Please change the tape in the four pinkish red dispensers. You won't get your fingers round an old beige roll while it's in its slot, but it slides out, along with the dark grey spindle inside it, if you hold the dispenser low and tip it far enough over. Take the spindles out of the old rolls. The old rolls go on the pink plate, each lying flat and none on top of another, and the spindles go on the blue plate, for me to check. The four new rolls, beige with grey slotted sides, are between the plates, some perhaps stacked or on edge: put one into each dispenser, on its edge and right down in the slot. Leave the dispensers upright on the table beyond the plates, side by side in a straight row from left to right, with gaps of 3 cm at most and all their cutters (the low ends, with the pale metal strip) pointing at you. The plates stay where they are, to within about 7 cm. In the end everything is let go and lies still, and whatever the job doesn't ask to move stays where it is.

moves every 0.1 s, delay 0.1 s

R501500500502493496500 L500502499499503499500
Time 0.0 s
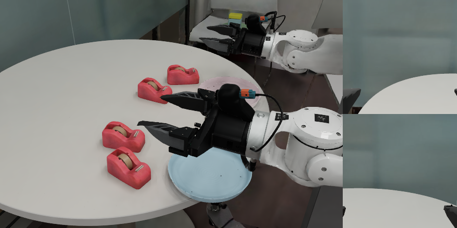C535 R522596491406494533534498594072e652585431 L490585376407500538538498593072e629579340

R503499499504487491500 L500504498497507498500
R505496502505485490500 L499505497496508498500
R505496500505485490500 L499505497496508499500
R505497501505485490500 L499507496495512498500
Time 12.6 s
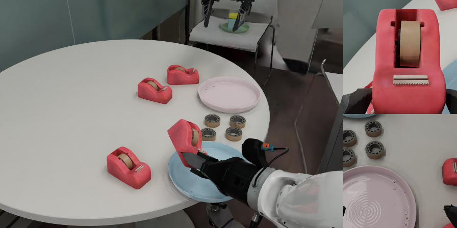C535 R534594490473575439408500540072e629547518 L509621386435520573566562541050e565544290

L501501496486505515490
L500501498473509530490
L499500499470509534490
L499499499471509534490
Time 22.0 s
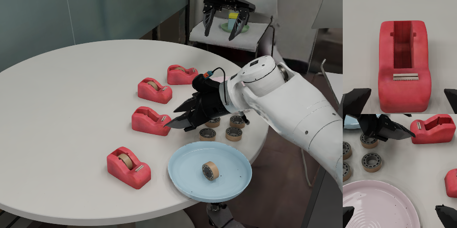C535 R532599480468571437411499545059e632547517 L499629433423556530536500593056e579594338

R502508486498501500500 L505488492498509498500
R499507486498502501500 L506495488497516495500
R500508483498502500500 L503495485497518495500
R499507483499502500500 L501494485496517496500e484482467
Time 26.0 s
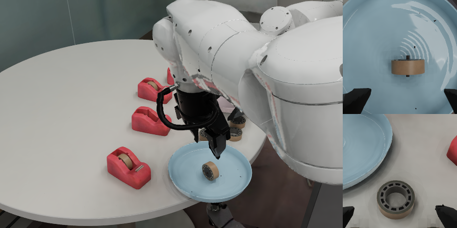C535 R528627431441564451436500577059e640578495 L518620388515598509555500417056e533540310

hold
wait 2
R495510497 L503513501500499500500
R491520494 L506525501500498500500
R494515495 L507521500
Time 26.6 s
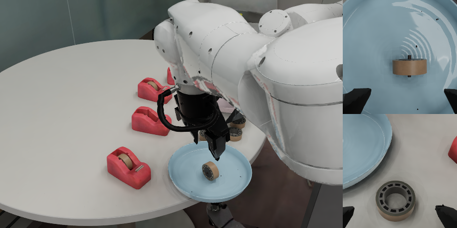C535 R526631430441564451436500577059e639579493 L518625389514599510556500417056e533541311

R494513495 L504517500
R492513494 L503518501501498500500
R493514494 L504519500
R495508497 L502513499
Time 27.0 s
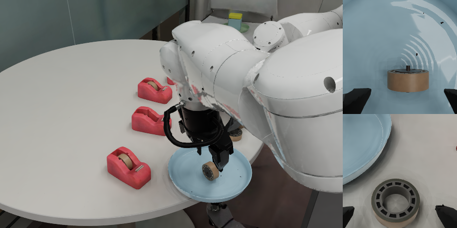C535 R523637428441564451436500577059e636582491 L520632389514598510557500418056e533543311

R496506497 L502510500
R496506497 L501510501
R496506497 L501509501
R497505497 L501508500
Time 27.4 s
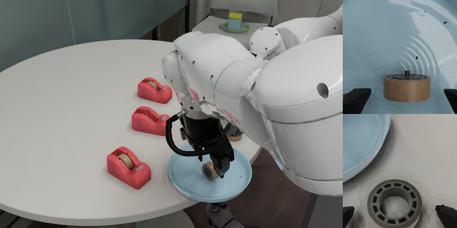C535 R522639427441564451436500577059e634584489 L521635389515598510557500418056e533545312

R497504497 L501508500
R497505497 L501509500e497499503
R497505498 L501508501e497499503
R498503498 L499504500
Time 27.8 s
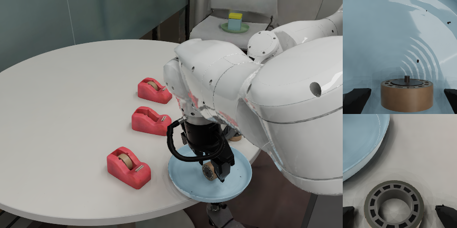C535 R521641426441564451436500577059e633585488 L521638389515598510557500418056e532545313

hold
hold
hold
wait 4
R500500500500501500460
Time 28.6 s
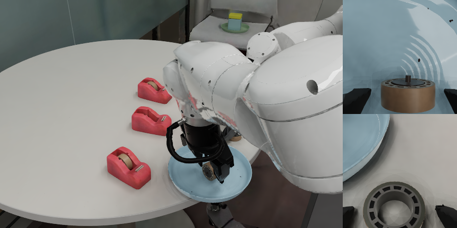C535 R520641426441564451436500577059e632585488 L521639389515598510557500418056e532545313

R500500500500501500460
R501500500500500500460
R501500500500500500460
R501500500500500500460
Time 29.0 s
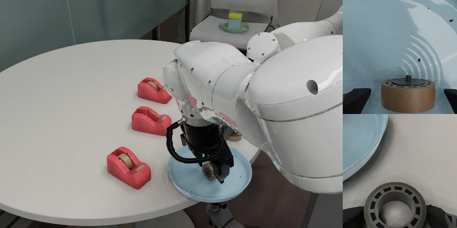C535 R520641426440564452437500578041e632585488 L521639389515598510557500418056e532545313

R501500500500500500460
R500486500
R500473500
R498463500
R499462500
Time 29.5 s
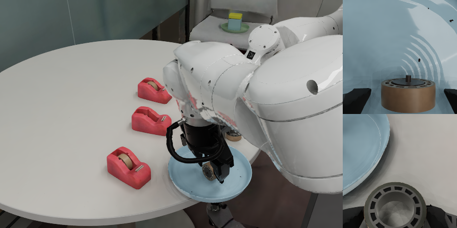C535 R521633426441565452437500578041e632583491 L521639389515598510557500418056e532545313

R498476500514485512490
R498490500528469524490
R501499499532464526490
R501500499532464526490
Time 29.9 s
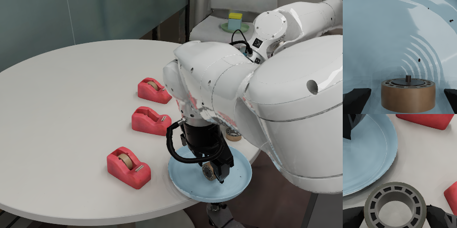C535 R520627426440564452420459545041e627577500 L521639389515598510557500418056e532545313

R500500500532465526490
R500501501532465526490
R500501500533465526490
R500501501533466526490
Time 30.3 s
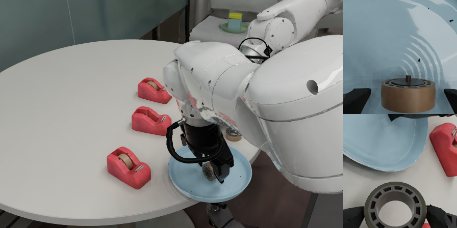C535 R520627426440564452440424474041e620569508 L521639389515598510557500418056e532545313

R501500500532465526490
R501499500532465526490
R500499500532465526490e493494504
R500499499531465525490e493494503
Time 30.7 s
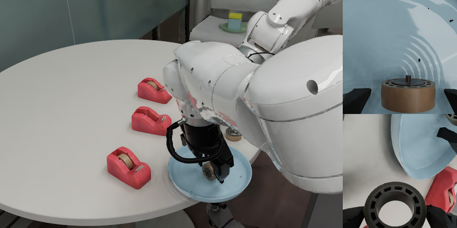C535 R520627426440564452499439420041e615564511 L521639389515598510557500418056e532545313

R500499499531466525490
R500500500532466526490
R487497503522474517490
R474495507513483507490
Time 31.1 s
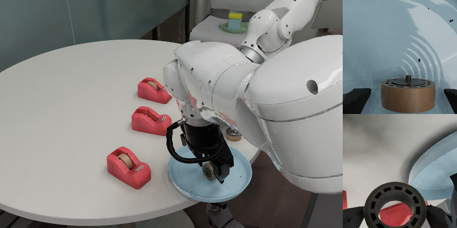C535 R520627426441565451549480415041e612562512 L521639389515598510557500418056e532545313

R464492512511487506490
R466493511510486505490
R466493512510486505490
R465493512510486506490
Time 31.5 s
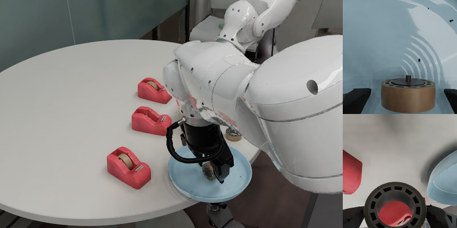C535 R506624430448568449570500429041e600559512 L521639389515598510557500418056e532545313

R465493511510486506490
R465494512510486505490
R478496508505492503490
R481497508504493503490
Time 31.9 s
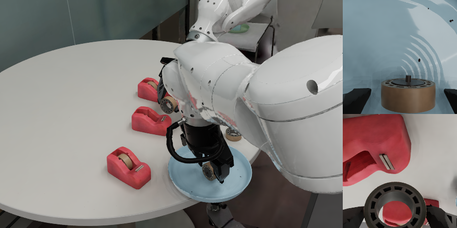C535 R493622434452571448581513443041e589555510 L521639389515598510557500418056e532545313

R482500506506490503490
R477496508506492504490
R487498505503496502490
R490501504502496501490
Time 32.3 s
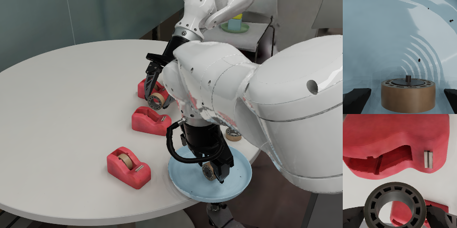C535 R487621436455572448586520453041e583552508 L521639389515598510557500418056e532545313

R490502503503495501490
R489500504503496502490
R491500503502496501490
R493501502502496501490
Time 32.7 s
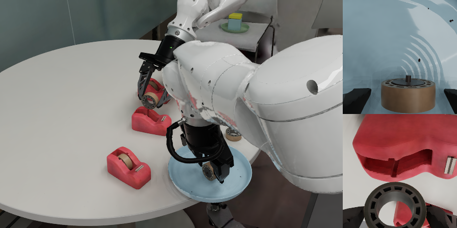C535 R484622437457573447588523459041e580551507 L521639389515598510557500418056e532545313

R492501502502497501490e495502495
R493501502502497501490
R493500502501497501490
R496500502
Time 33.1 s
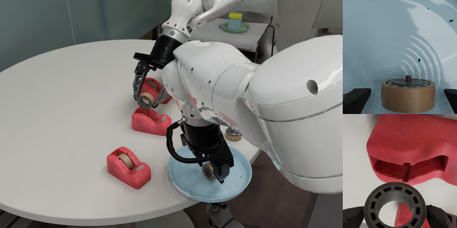C535 R481623438459574447590525465041e578551505 L521639389515598510557500418056e532545313

R497499501
hold
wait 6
R499504501
R498507503501500500490
